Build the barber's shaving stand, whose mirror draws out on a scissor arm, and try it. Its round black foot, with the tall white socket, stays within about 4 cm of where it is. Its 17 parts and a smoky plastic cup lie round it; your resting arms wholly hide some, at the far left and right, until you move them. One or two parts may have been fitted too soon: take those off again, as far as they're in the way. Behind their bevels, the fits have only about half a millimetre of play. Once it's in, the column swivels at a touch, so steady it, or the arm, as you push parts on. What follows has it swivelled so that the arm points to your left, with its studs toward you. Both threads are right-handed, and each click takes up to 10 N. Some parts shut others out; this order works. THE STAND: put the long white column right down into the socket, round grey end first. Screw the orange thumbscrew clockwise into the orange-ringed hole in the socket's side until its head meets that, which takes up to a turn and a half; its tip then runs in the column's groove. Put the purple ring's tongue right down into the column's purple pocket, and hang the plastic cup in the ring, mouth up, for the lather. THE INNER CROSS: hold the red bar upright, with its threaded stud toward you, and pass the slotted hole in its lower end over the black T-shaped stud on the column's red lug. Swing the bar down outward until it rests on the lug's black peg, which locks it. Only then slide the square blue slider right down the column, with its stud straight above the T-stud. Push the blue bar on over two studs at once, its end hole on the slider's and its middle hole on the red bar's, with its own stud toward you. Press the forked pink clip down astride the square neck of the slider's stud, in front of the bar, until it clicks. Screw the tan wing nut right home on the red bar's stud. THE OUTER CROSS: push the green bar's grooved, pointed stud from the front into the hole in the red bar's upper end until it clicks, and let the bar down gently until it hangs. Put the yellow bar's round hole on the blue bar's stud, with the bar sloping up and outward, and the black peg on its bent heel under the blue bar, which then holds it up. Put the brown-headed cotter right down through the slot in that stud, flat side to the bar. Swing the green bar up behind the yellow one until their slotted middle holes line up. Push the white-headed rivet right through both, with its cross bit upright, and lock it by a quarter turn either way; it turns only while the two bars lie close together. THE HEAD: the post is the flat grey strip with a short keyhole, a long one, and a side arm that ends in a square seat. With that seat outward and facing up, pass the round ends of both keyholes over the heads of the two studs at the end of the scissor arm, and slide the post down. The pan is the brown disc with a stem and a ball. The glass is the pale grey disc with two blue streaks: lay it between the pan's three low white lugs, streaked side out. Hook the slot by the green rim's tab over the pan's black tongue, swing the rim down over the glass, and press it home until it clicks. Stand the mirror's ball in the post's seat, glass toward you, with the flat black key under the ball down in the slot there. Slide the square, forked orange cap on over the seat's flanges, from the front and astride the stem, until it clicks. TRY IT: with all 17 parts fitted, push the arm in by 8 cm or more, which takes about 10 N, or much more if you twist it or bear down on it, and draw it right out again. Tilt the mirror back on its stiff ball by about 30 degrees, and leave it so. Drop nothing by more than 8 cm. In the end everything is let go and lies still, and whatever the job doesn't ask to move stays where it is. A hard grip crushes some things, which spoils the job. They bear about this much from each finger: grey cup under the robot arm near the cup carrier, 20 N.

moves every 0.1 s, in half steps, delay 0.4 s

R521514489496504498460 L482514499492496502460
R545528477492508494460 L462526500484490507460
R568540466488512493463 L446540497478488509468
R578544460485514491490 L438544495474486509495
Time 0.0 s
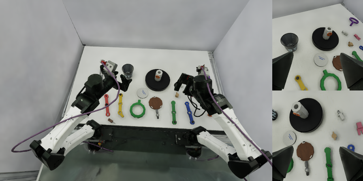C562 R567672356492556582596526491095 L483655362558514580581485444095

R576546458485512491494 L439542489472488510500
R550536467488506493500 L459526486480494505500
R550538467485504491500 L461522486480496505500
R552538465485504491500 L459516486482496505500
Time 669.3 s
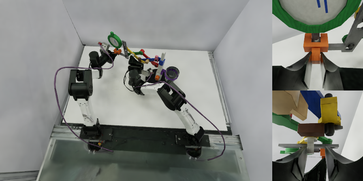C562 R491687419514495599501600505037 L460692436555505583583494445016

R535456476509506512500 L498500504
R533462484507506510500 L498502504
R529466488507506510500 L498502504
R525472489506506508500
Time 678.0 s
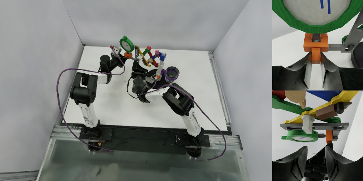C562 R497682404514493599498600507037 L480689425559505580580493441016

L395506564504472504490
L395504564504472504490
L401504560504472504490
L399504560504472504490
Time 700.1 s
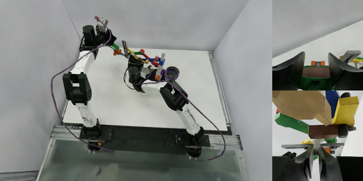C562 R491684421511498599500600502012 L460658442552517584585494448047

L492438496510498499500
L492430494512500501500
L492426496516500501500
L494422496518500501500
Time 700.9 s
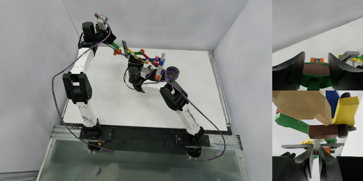C562 R491684421511498599500600502012 L459657442551524583586491450047

L494430496518502501500
L494440494518502501500
L494440496518502501500
L494438496520502501500
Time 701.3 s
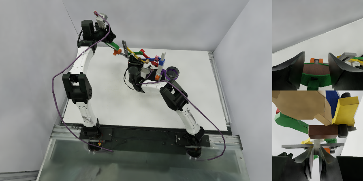C562 R491684421511498599500600502012 L459654442551524583586491450047

L494436496520502501500
L496438496520502501500
L500442496518502499500
L500452494516502499500
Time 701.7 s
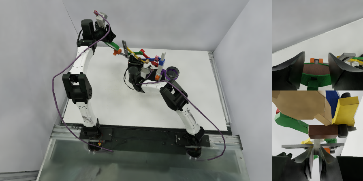C562 R491684421511498599500600502012 L459653441551524583586490450047

L500462492512502499500
L499468490508502500500
L497476490
L498488494
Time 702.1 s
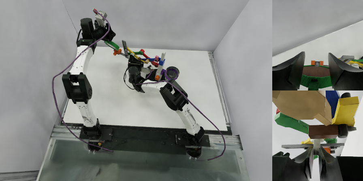C562 R491684421511498599500600502012 L459651442551522583586492450047

L496500498
L496508502
L498510502
L498510502
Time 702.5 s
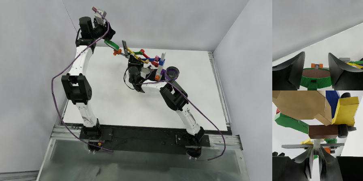C562 R491684421511498599500600502012 L460645441552517584585494448047

L500510502
L500510502
L500510502
L500510502
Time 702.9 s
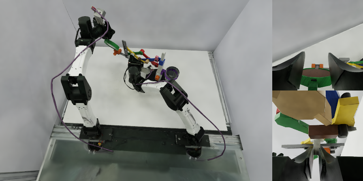C562 R491684421511498599500600502012 L459645441552516584585495448047

L500510502
L500510502
L500510502
L500510502
L500508502
L491506486500500500508
L482504471502500498508
L469502444504500498506
L458492420508500496500
L470474434514502497500
L474464431520504495500
L476476431522506495500
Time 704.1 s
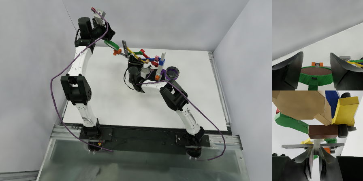C562 R491684421511498599500600502012 L458647440552518584586493449054

L483502445512506493500
L481526455514504491500
L488538465519504489500
L498568472519504487500
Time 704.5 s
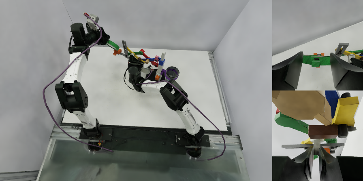C562 R491684421511498599500600502012 L451646429551515585586494450054

L501570486521504487500
L506530498524504491500
L513516509524504493500
L515522519518502493500
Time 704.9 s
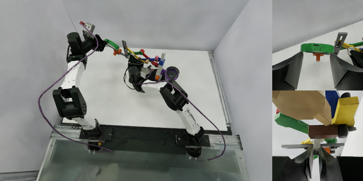C562 R491684421511498599500600502012 L447652422551510585586493449054

L517542523512502493500
L515552515502502494500
L515548513502502494500
L517538509502502494500
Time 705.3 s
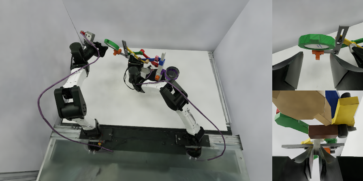C562 R491684421511498599500600502012 L447657422552500586585495448054

L519536509502500494500
L519544509500500494500
L518546507498500494500
L517544509498500494500
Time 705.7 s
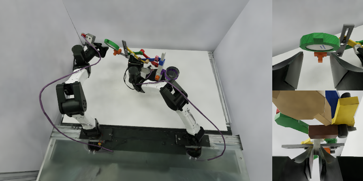C562 R491684421511498599500600502012 L447661425552496585585496448054

L515544509498500494500
L512542507496498494500
L510538503496498494500
L510534499494498496500
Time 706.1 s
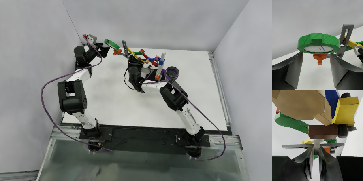C562 R491684421511498599500600502012 L449663426553493584584497447054

L508530498494498496500
L508532498494498496500
L508532498494498496500
L508530498494500496500
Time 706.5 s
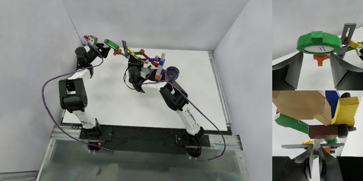C562 R491684421511498599500600502012 L449665427553492584584497446054

L504520500
L500508502
hold
hold
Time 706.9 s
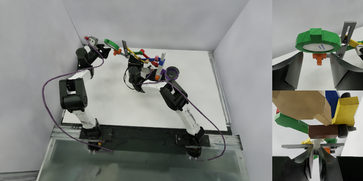C562 R491684421511498599500600502012 L450667427553493585585496447054

hold
hold
hold
L504496506
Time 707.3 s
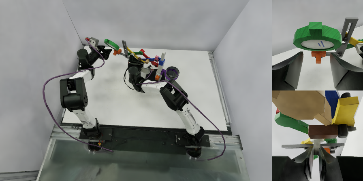C562 R491684421511498599500600502012 L451669427553493585585494447054

L509492510
L513486519
L518478529
L520470537498498502500
L518464539494498504500
L518468537490498507500
L516474537488498509500
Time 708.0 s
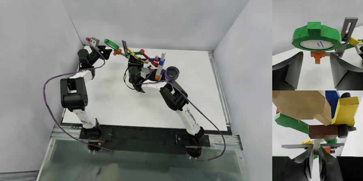C562 R491684421511498599500600502012 L452669428553494585584494447054

L516482537489498511500
L518490539489500511500
L518490537489500511500
L518494533489500511500
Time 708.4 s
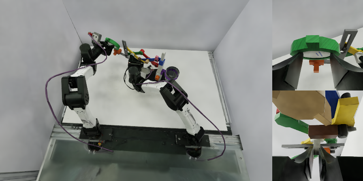C562 R491683421511498599500600502012 L455665433553495585584493447054

L516498527491500511500
L509500518493498510500
L509502516495500510500
L509500516494500508500
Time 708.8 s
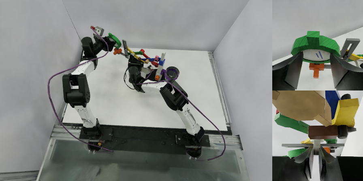C562 R491683422511498599500600502012 L458662438554500584584492447054

L511494519496500508500
L513492521496500508500
L515488515498502508500
L511486511500502508500
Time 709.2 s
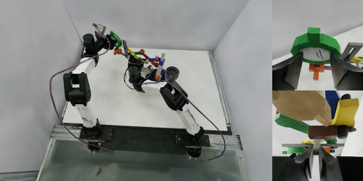C562 R491683422511498599500600502012 L459663441553505585585491447054

L508488506502502506500
L506488504502502506500
L506488504504502506500
L506488504504502506500
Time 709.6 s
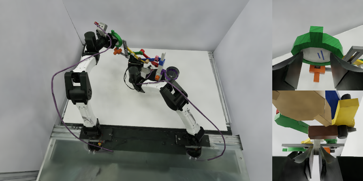C562 R491684422511498599500600502012 L460664443552509585585491448054

L506488504504502506500
L504488504
L502490502
L500490500
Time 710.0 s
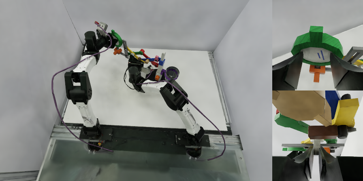C562 R491684422511498599500600502012 L460664443552509585585491448054

L500492500
L500492500
L500492500
L500492500
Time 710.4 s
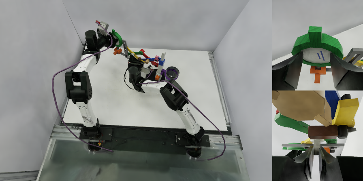C562 R491683422511498599500600502012 L461663444552510585585494448054

L500492500
L500494500
L500494500
L500494500
L500494500
L500494500
L500496500
L500496500
L500496500
L500496500
hold
L500496500
L504496506498502500500
L509496514496504502500
L515498523494506504500
L524512527488510507500
L528534529480510507500
L530554526474508509500
L527568523472506510500
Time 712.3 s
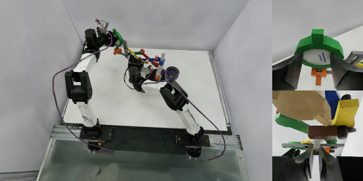C562 R491683422511498599500600502012 L461659445553508585585495448054

L523572517472504510500
L519572513474502507500
L508568508476500507500
L506566506478500505500
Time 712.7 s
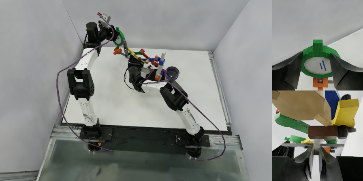C562 R491683422511498599500600502012 L465655451555508583583498445054

L504564506478500505500
L505562510480498505500
L507564512480498507500
L505562510480498507500
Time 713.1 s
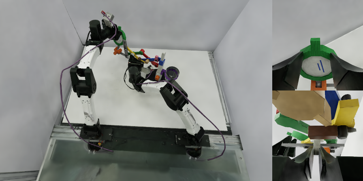C562 R491683422511498599500600502012 L468657454556512582582497443054

L502562506482498507500
L498558500482498505500
L496556498482498505500
L496556496482500505500
